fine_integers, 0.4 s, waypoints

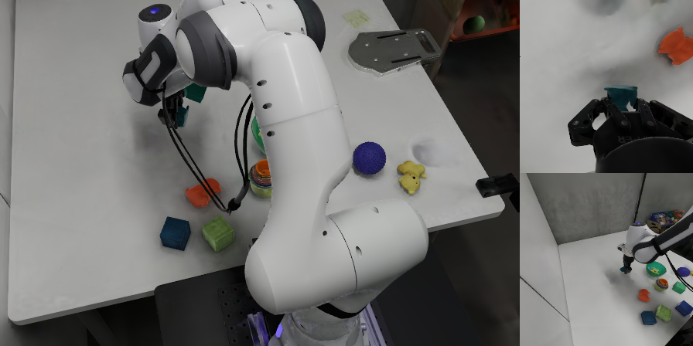R 652 165 97, 2 -1 -100, -89 46 -2, 46. Camera -293 183 1159, 56 -14 -82, -25 -97 0
65221,16541,9675,-16276,26660,-285,4618

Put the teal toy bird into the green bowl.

63225,15034,10567,-16379,26814,-94,586
